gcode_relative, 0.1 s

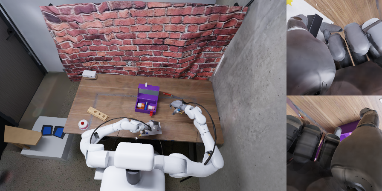R 522 -265 176, 0 0 -100, -98 -20 -1, 49, tips -65 -135 235, -61 -194 236, -28 -144 134, -8 -148 132, 10 -153 129. L 412 -86 79, 70 14 -70, 20 -98 0, 38, tips -69 142 219, -69 189 220, -32 146 135, -10 144 129, 6 152 117. Camera -191 -40 1440, 56 3 -83, 8 -100 2

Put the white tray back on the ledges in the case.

T1 G91 G1 X0.0 Y0.0 Z0.0 A0.0 B0.0 C0.0 S52.1
T2 G91 G1 X0.2 Y0.3 Z-3.6 A0.1 B-0.1 C-0.2 S40.3
